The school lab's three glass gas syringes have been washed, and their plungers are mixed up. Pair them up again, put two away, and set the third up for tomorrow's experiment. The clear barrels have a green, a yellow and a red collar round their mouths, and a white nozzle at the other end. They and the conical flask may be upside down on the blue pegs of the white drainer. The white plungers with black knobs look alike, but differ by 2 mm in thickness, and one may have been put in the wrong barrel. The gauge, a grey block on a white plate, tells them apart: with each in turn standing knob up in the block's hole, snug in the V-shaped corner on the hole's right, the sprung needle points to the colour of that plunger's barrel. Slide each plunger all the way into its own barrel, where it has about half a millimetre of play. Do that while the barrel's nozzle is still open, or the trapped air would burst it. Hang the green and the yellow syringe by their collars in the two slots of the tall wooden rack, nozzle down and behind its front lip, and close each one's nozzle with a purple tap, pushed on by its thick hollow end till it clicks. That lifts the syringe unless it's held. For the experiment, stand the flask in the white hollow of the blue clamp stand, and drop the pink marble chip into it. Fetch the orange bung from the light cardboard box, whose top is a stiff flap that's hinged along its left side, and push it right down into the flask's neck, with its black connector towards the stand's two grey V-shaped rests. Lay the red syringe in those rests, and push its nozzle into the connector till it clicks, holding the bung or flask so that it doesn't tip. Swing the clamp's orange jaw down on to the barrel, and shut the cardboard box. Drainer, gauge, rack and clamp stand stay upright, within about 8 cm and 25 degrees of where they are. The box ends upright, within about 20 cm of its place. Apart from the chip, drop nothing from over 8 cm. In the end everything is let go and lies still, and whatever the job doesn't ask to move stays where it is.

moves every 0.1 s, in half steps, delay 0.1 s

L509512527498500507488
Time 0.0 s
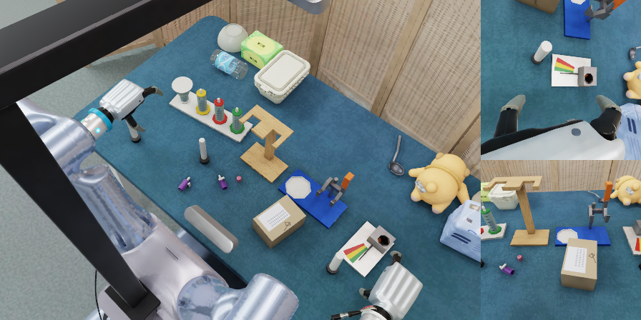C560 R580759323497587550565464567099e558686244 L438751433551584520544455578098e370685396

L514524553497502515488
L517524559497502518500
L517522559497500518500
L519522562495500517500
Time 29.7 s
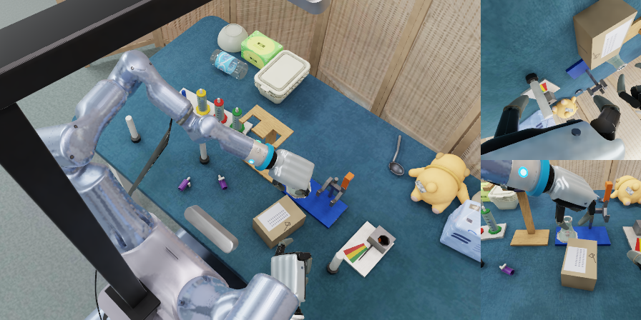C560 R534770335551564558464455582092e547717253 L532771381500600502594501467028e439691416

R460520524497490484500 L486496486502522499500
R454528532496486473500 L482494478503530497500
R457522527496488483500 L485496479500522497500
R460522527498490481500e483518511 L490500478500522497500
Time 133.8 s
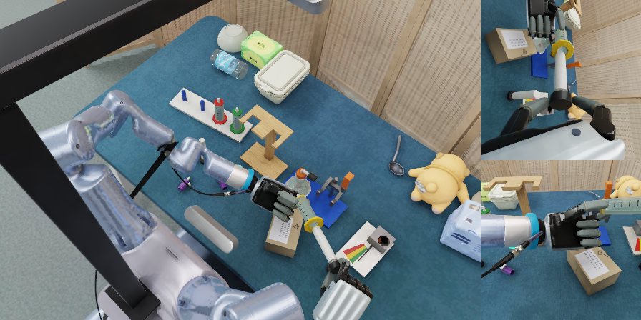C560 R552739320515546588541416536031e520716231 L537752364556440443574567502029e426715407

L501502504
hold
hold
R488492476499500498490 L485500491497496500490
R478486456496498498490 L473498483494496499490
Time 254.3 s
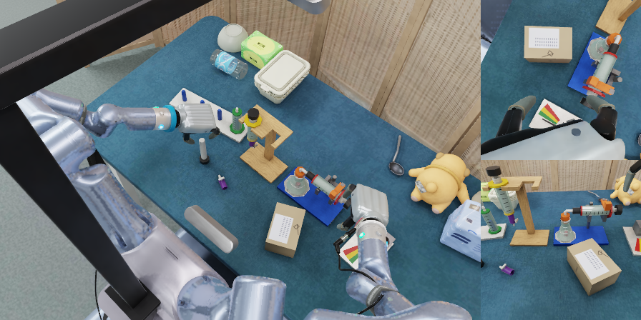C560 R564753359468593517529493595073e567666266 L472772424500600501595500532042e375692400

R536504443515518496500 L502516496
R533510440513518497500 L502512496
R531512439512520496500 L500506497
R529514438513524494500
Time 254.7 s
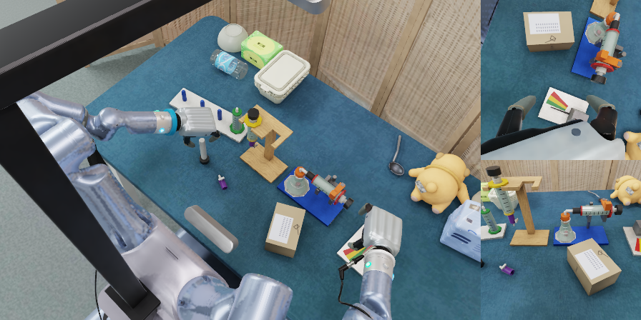C560 R571754347473592529541483590073e564671255 L472775423500600501595500531042e375696399

R521512447512520496500
R520512448511520494500
R521508450511522491500
R518510452511520494500
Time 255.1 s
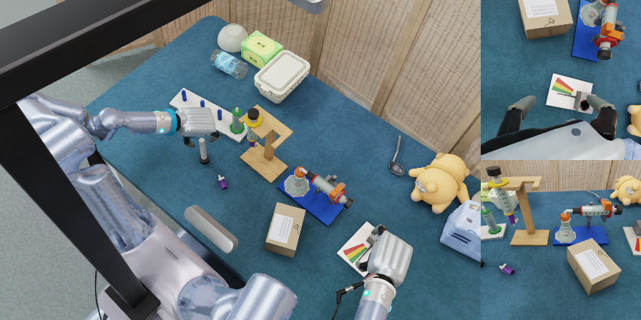C560 R576757336483590540553474581073e560678246 L472775423500600501595500531042e375696399

R510504474506510498500
R508504478505508496500
R510500477506510495500
R510502474505510496500
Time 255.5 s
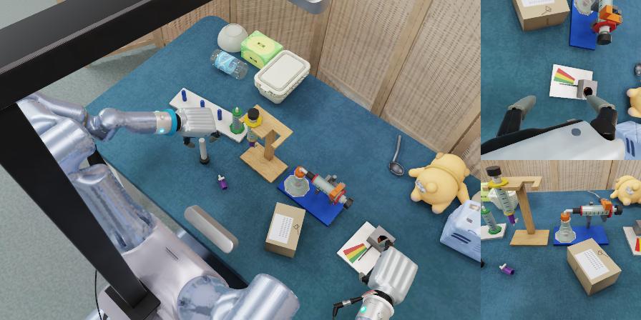C560 R578758330489588545558469575073e556683241 L472775423500600501595500531042e375696399

R509500482503508497500
R507500487503506497500
R506500488503506497500
R506502485503506497500
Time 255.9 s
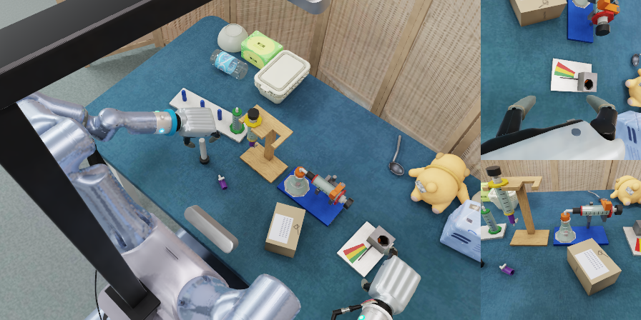C560 R579758326493587548563466570073e554686238 L472775423500600501595500531042e375696399

R504502486503506497500
R506500488503506497500
R504500492
R503500497
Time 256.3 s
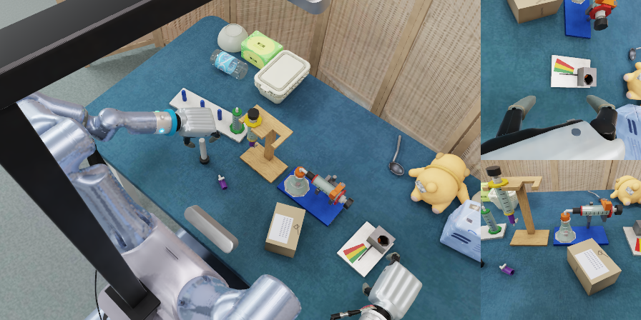C560 R580759323496586550565464567073e552688237 L472775423500600501595500531042e375696399

hold
hold
hold
R476482502507500497475 L500500500500500500460
R450466502517502492475 L500500500500500500460
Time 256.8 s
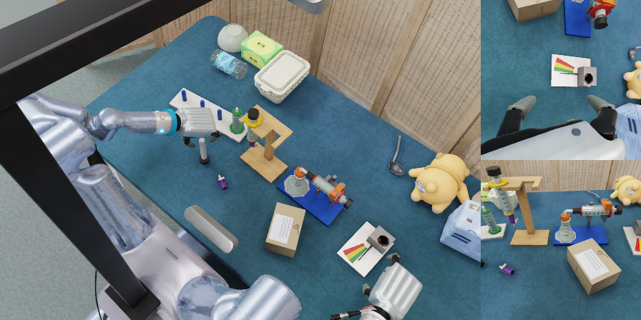C560 R580758323497586551565462566070e551688236 L472775423500600501595500531029e375696399

R446468503518502493491 L500500500500500500489
R447468504519502495500 L500500500500500500489
R444462507521502494500 L500500500500500500488
R448466506517502496500
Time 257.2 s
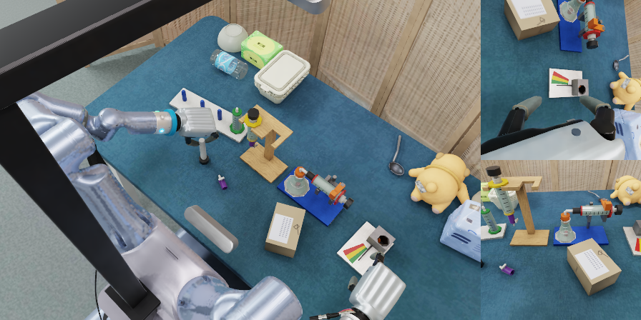C560 R569751324503579562563451560054e545694232 L472775423500600501595500531017e375696399

R450464505516504497500
R444458504516504495500
R450462505515502496500
R444456504517502496500 L502476499497498500490
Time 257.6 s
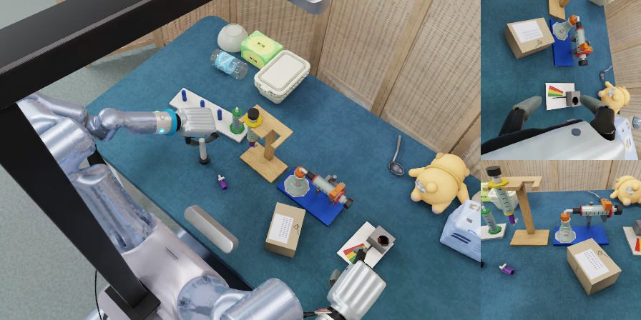C560 R558743325507571570562442553054e537701230 L472775423500600501595500531017e375695399

R433448503519502495500 L502452499493498498490
R450470517517502496500 L506456488481498495490
R472498533514502499500 L510470474468496492490
R488506523507500499500 L520478458464498491490
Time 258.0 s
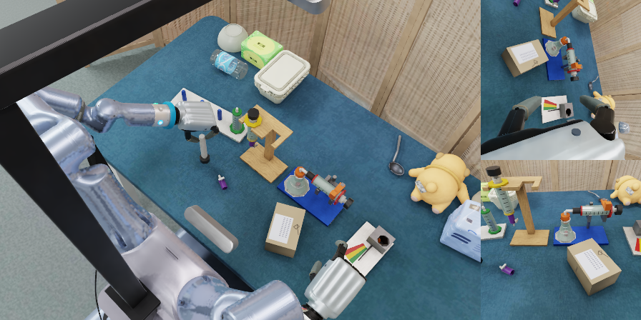C560 R547737327510562577561435545054e530707229 L473768421503599490594500534017e375689401

R496498508 L523482453464498491490
R503498500 L531486446462498492490
L536488445462496492490
L542490443464496491490
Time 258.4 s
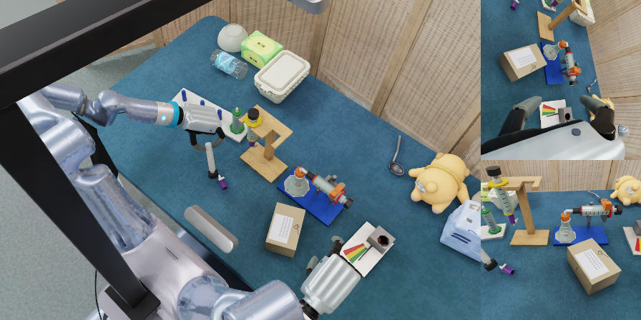C560 R546737329510561579560434544054e529711231 L479764410511592463593503535017e377687403

L544492444464498491490
L530494460478500495490
L532494464478500495490
L543494455468498492490
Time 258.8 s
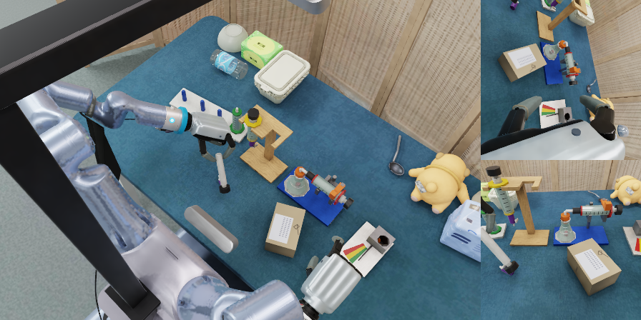C560 R546737329510561579560433544054e529711231 L486763401516582445593506536017e381690406

L534494462478498495490
L534494462476498496490
L547492457468498492490
L536494465477500493490
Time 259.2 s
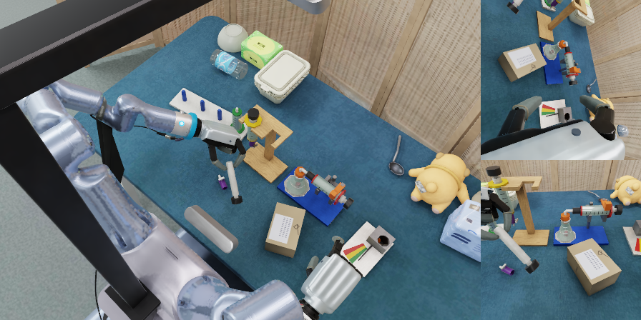C560 R546737329510561579560433544054e529710231 L493762395520571433593508537017e385694408

L538494464475500495490
L549492458468498495490
L538492464476500496490
L539492466476500496490
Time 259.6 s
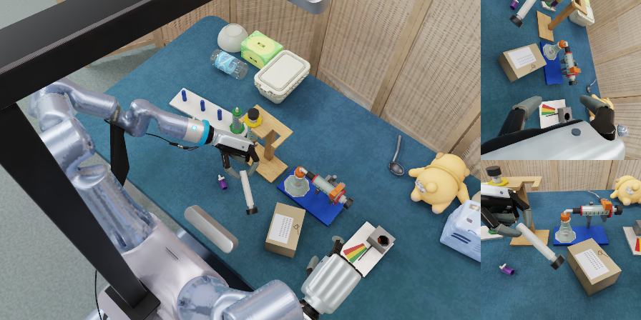C560 R546737329510561579560433544054e529710231 L503760386524554419593512535017e392701409

L549492463469498494490
L538490464477500493490
L539488466475500495490
L552488463468498495490
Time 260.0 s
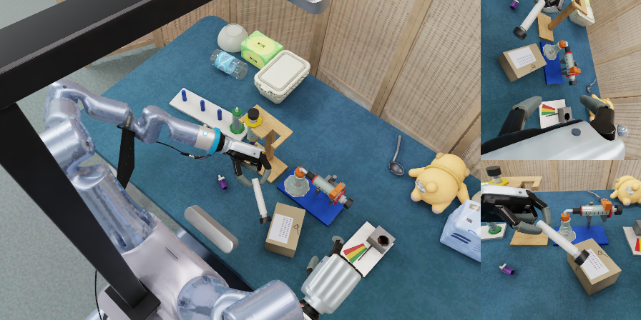C560 R546737329510561579560433544054e529710231 L511759380527538411593515534017e398707409

L540488467476500496490
L539486466475500495490
L549486463468498495490
L536488468476500496490
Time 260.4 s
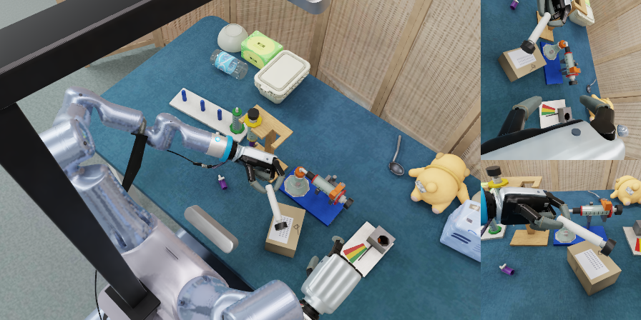C560 R546737329510561579560433544054e529710231 L519757375528522407593518532017e405712408

L538486467475500495490
L549484463467498494490
L535484467476500496490
L529484472479500496490
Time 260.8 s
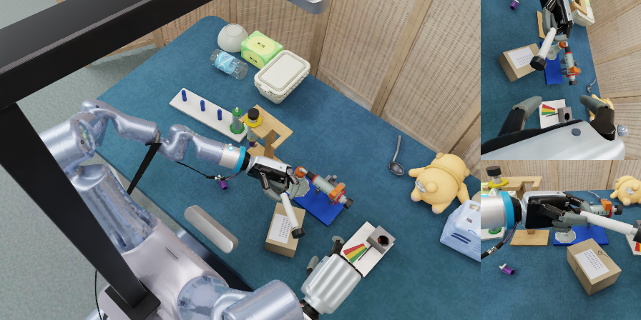C560 R546737329510561579560433544054e529710231 L528754367530500404593521529017e413720403

L534486475476498496490e527530473
L533484468476498496490
L518492478487500497490
L514492486487500497490
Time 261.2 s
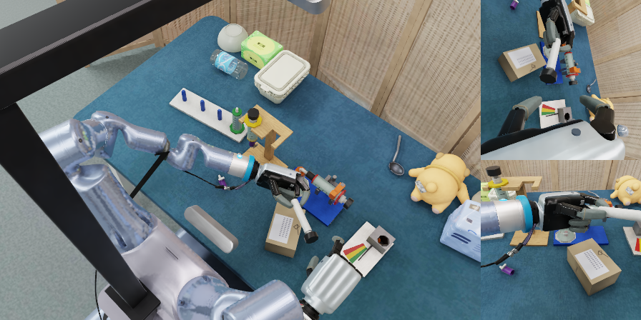C560 R546737329510561579560433544054e529710231 L534752362531485406594523527017e418724399

L516490487487500497490
L516490485486500499490
L513490487489500499490
L512492490492500499490
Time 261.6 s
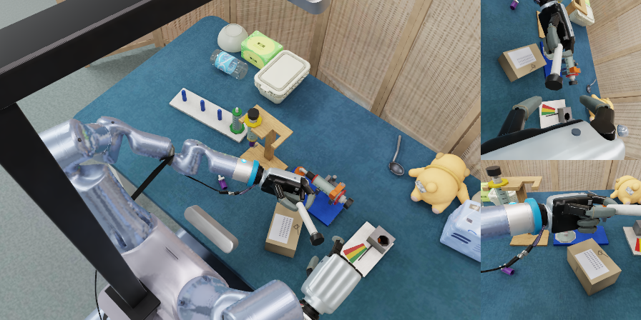C560 R546737329510561579560433544054e529710231 L537751359531477408594524525017e421726396

L512492490492500499490
L510494490492500499490
L510492490490500498490
L508494494493500498490
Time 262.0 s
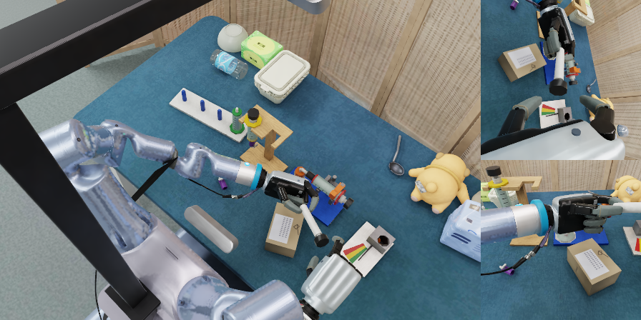C560 R546737329510561579560433544054e529710231 L539750358531472409594525524017e423727395

L505496496
hold
hold
hold
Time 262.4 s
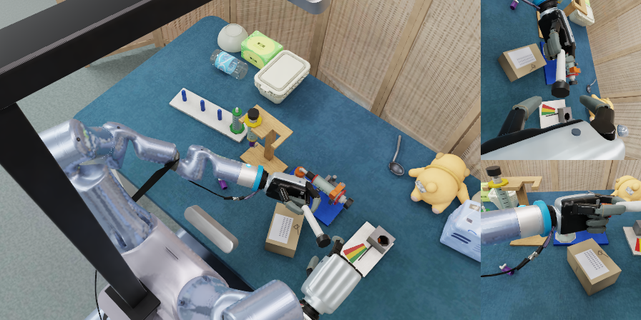C560 R546737329510561579560433544054e529711231 L540750357531470410594525524017e424728394

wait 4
R499508511502502499500
R501514520503502500500
R499510518
R500508516
R500510516
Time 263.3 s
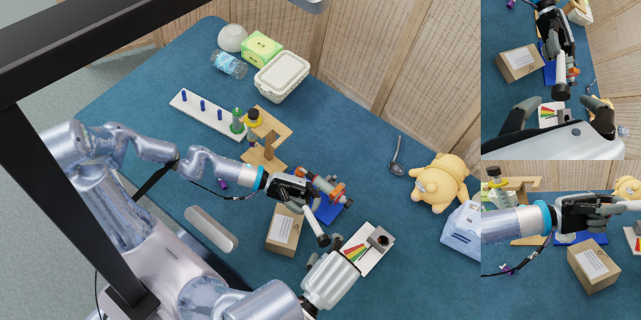C560 R547739332511560579561433542054e528714233 L540749357531470410594525524017e424728394

R500510516
R499506508
R499506508
R502508512
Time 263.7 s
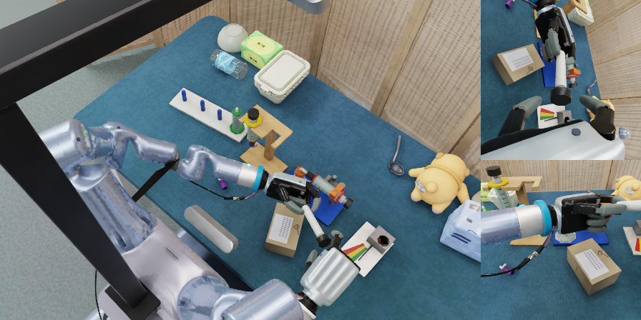C560 R547741334511560580561433542054e528716235 L540749357531470410594525524017e424728394

R501510514
R499508511
R498504507
R498500504
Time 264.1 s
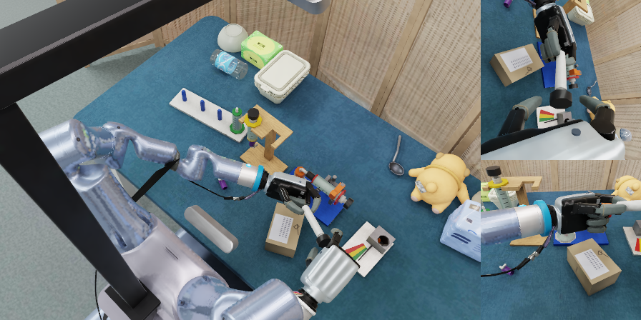C560 R547742336511560580561433542054e528718236 L540749357531470410594525524017e424728394

hold
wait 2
R498500501502500499460
R500500500502500499460
R500500500500500500477
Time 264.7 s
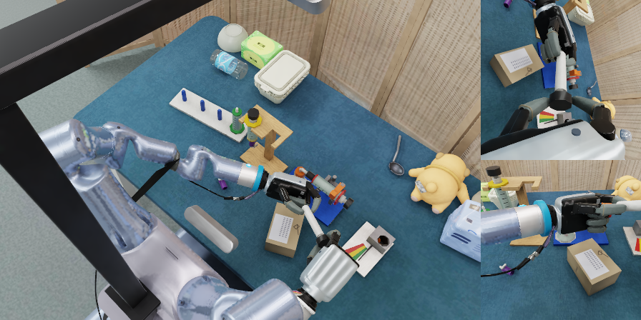C560 R547742336511560580561433542029e528718236 L540749357531470410594525524017e424728394

R500498500500500500477
R500500500500500500477
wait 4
L499500498500500500528
L499500498500500500528
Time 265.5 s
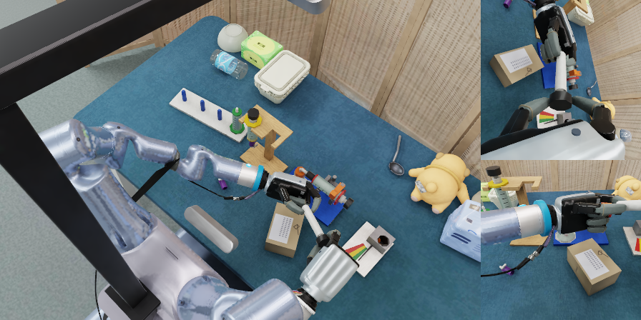C560 R547742336511560580561433542029e528718236 L540749357531469410594525524017e424728394

L500500500500500500516
L498502501500500500506
hold
hold
